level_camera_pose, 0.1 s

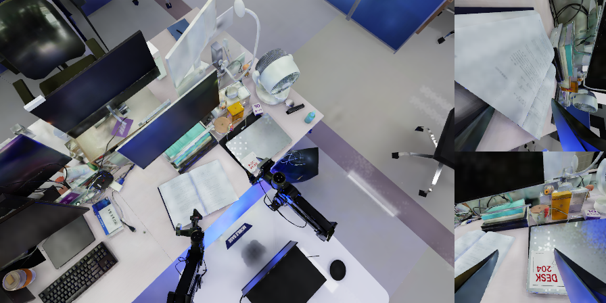R 132 1244 318, -69 24 68, 72 16 67, 87. L -168 1324 59, -21 53 82, 12 -82 56, 87. Camera 1373, 0 95 30, 100 0 0
R533811330431524568572516567087 L458831265479553582512418556087

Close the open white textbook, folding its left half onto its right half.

L458831266480553583513418556087
